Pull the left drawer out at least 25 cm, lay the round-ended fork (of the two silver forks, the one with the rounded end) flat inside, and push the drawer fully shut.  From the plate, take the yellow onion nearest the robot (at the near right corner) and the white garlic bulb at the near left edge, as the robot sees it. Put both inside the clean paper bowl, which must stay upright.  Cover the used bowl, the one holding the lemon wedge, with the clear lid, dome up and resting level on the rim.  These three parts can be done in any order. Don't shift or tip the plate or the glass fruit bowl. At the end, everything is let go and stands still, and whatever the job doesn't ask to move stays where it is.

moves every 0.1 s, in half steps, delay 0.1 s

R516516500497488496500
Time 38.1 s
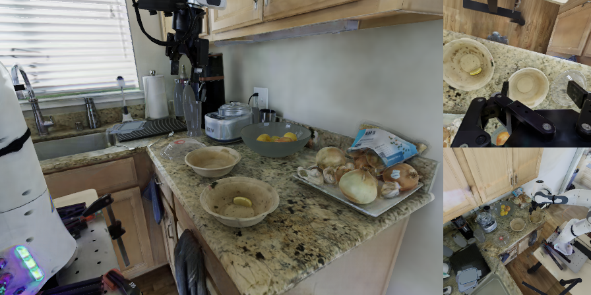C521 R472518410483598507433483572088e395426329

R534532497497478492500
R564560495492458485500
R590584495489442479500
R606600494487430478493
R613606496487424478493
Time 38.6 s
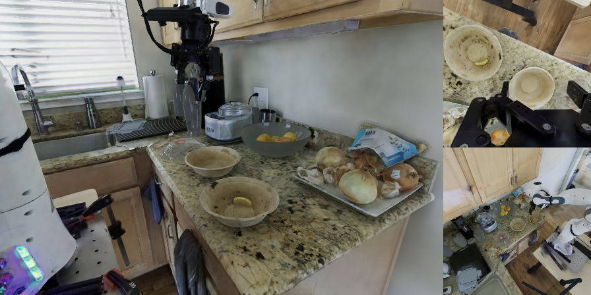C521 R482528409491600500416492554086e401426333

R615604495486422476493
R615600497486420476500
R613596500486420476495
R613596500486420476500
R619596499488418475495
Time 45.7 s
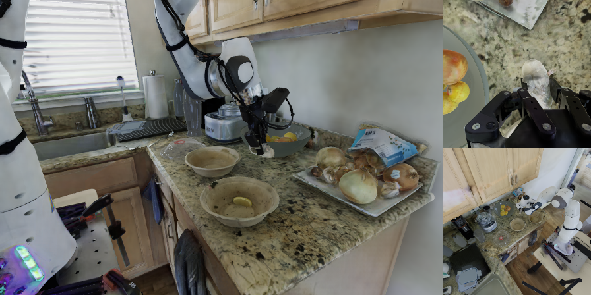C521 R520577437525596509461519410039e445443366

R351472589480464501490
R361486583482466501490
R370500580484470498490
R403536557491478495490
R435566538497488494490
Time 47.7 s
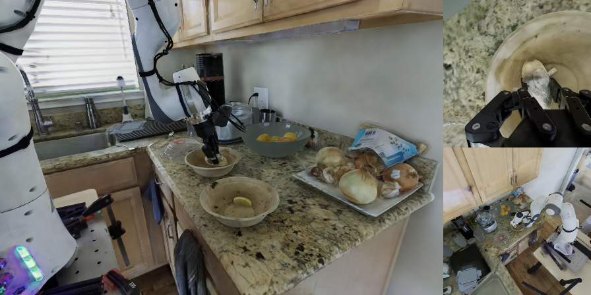C521 R491596455527596511482516403039e440450382

R497498496
R497498496
R499498496
R499498496
R499498496
R499498496
R499498496
R499498496
R499498496
R497498496
R497498496
R497498496
R497498496
R497498496
R499498496
R500496498
R500496498
R500496498
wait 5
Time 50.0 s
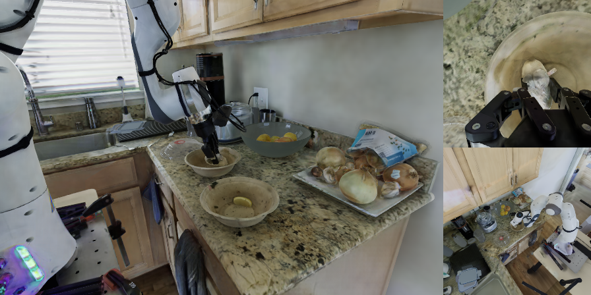C521 R490596455528596510482516403038e440449382

hold
R500500502500500500520
R500500502500500500520
R500500502500500500520
R500500502500500500513
hold
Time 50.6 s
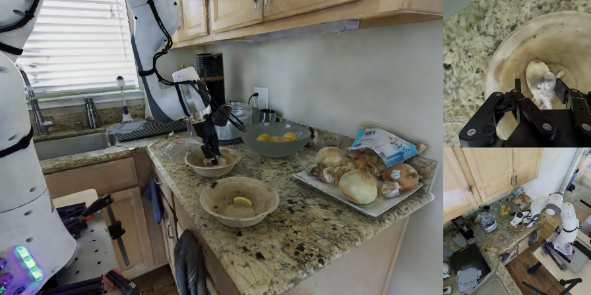C521 R490596455528596511482516403059e440449381

hold
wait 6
R500468502
R500434502
R526398484500510500500
R551374462498518498500
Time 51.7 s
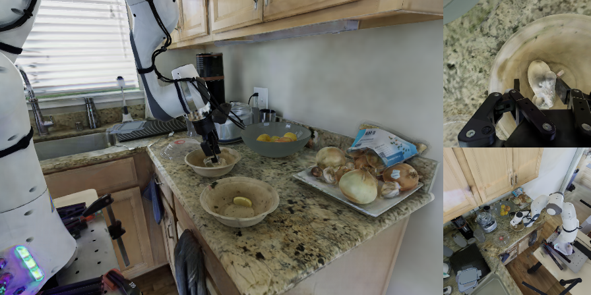C521 R491591456529595510480516403059e439447379

R592398424495532495512
R618432398495542493512
R635468385495550493517
R643490384497556492508
R650500393495558493513
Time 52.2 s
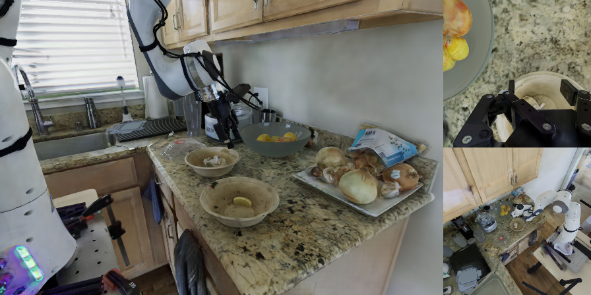C521 R513576439536593498457514411080e438441370

R658500406495556493506
R664506419493554495507
R671516426492554497500
R676524432490552499500
R681530437488550502500
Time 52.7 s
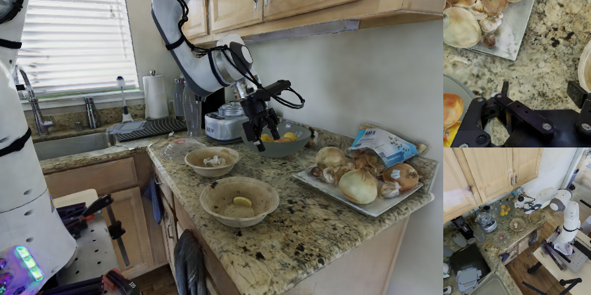C521 R542572419536591479430512429088e446446370

R685534440486548504500
R688538442487548506500
R685542438487542508500
R680548435489538510500
R654554435493528509500
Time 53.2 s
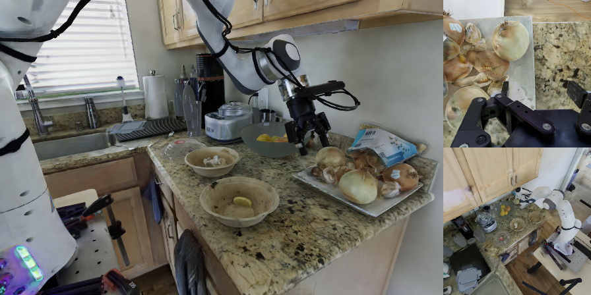C521 R574573401524588458410504457088e462464374

R628558439496520511500
R586552465499510508500
R553540492501502508500
R530530512503498506500
R517520518505496505500
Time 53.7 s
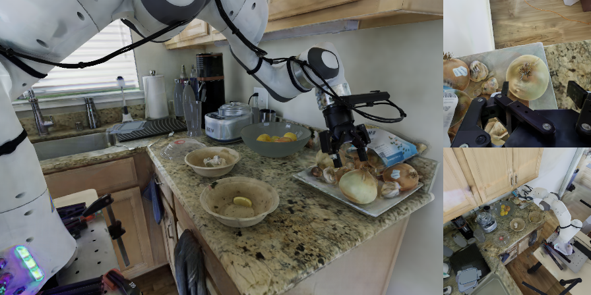C521 R586578393518587454407501464088e472480374

R511518517505496505500
R508518511505496505500
R507516507503496504500
R506514501
R506508497
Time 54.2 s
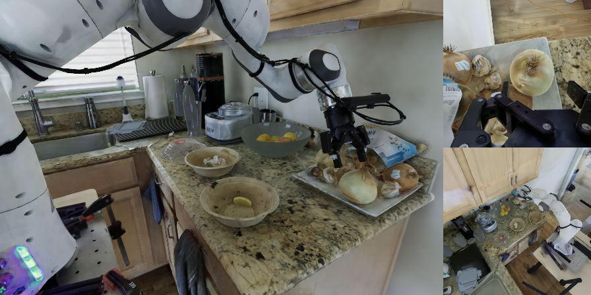C521 R587580395517588456407499463088e473484374

R504502497
R502496498
R500496498
R500496498
hold
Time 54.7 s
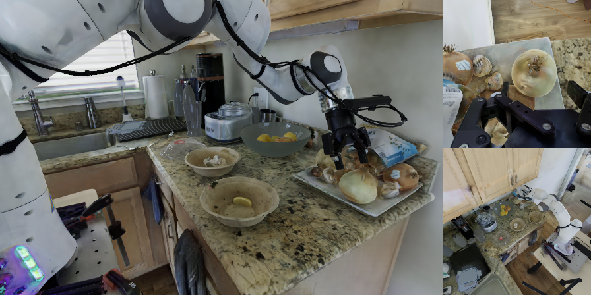C521 R588580395518588456407500463088e473485374

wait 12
R496502501
R496502501
hold
hold
hold
hold
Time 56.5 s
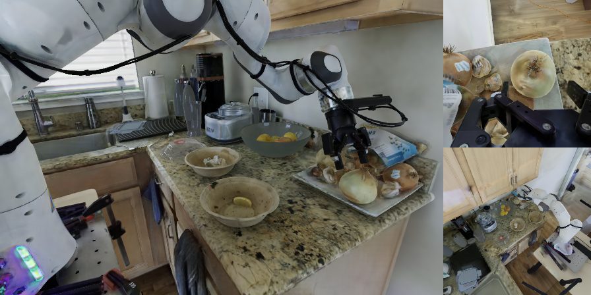C521 R587580394517588456407499463088e473484374

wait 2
R506516487500494500500
R512530470500488500500
R515544463500488500500
R518550459500488498500
R517548465498492498500
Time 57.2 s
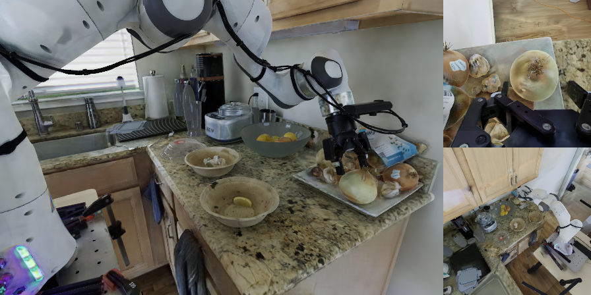C521 R588585392518589458409499459088e474484373

R516548473498494498500
R517548481495494497500
R520552485495494497500
R518544487495496497500
R516534486495496497500
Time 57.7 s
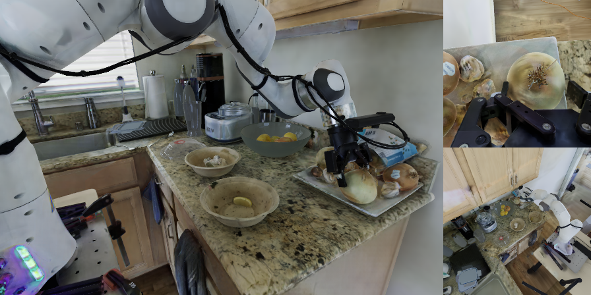C521 R588592390519589459409500458088e475486372

R516524486494498499500
R514520486494498499500
R514518486494498499500
R514518486494498499500
R514516486494498499500
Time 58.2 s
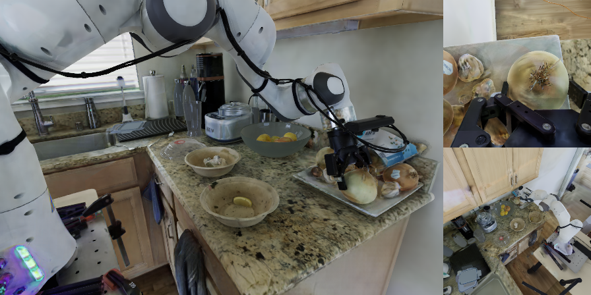C521 R589593389520589459410500457088e475487372

R510514488
R507508491
R504498497
R502492502
R501488504
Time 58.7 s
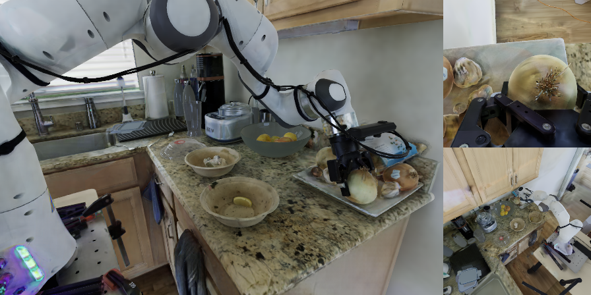C521 R590596387520588457410499457088e476490372

R501490504
R501492506
R501492504
R499494504
R499494504
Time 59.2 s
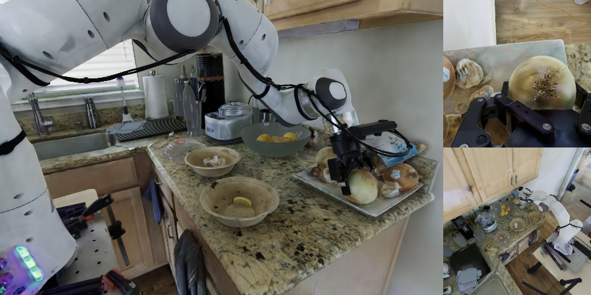C521 R591595387520588457410499457088e476490372

R497496505
R496496503
R498496502
R498496502
R498496500
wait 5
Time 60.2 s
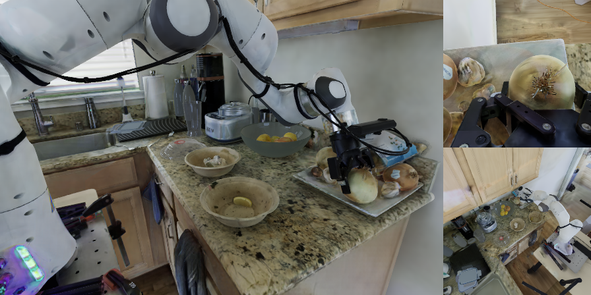C521 R591594388520588457410500456088e476490372

hold
R496502499
R496502499500500500460
R496502499500500500460
R498502498500500500460
R500502498500500500460
R500502498500500500460
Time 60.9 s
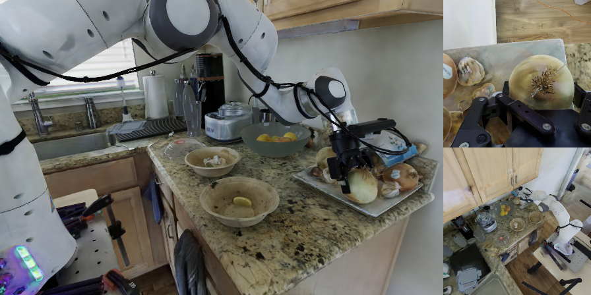C521 R590594388520588457410499456086e476489372

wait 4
R500476498
R500448498
R500412500
R500380502
R455384513502504498490
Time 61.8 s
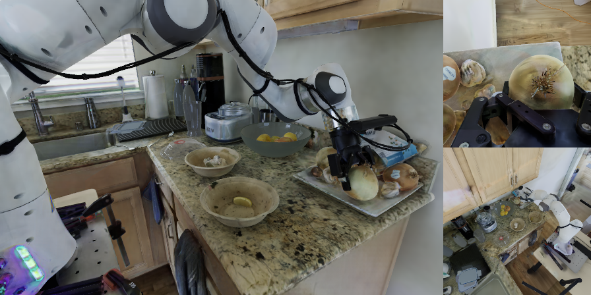C521 R591588388521588457410500456086e474484372

R408400522504508497490
R359432531504512499490
R330456537506514497490
R318470541505514493490
R316474541507516491490
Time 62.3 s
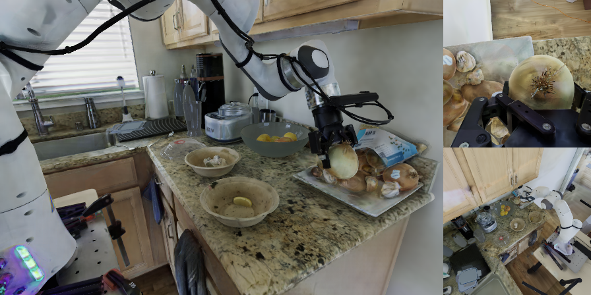C521 R570577394518589458408500461086e463465373

R323474546505516493490
R332470553503518493490
R344470565501518494490
R352470578499518494490
R357472586497520496490
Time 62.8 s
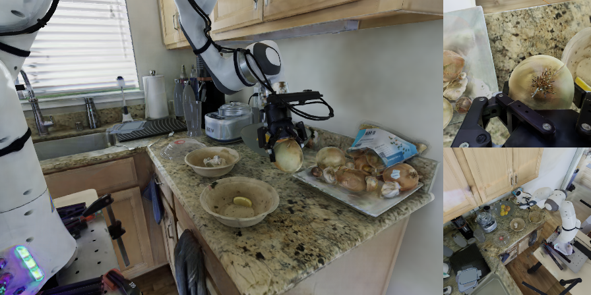C521 R538576405515589457405500469086e449451375

R360472589496520499490
R362474593496522501490
R362476595496524501490
R363476599496526503490
R361478601496526503490
